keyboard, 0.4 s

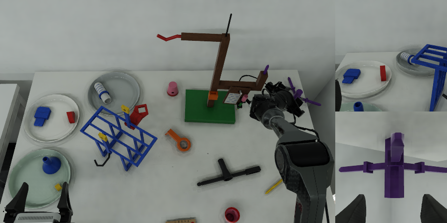R 418 838 542, 70 50 52, -59 0 80, 45. L -294 713 195, -2 8 100, 100 2 2, 89. Camera 912, 0 87 50, 100 0 0

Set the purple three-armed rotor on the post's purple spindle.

R> d13 f12 w9 k1 x7
